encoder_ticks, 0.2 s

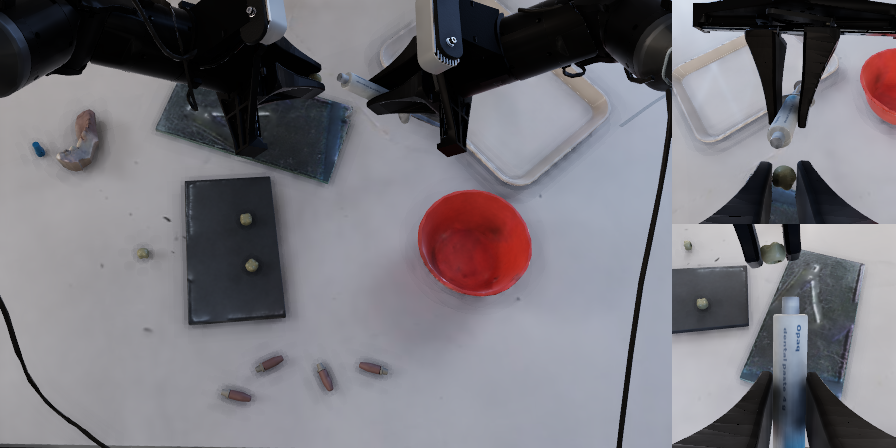R joints 0 122 -84 59 65 -116, 408 -67 114, 2 77 -63, 100 0 4, 16. L joints -22 112 -75 -74 48 116, 395 8 150, 21 -79 -58, -98 -16 -14, 13. Camera 4 8 704, 41 -5 -91, 2 -100 6
2050,3433,1089,2721,2782,731,16,1803,3326,1198,1204,2591,3364,13

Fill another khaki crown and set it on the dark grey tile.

2050,3433,1089,2721,2782,731,0,1792,3333,1189,1177,2586,3377,0
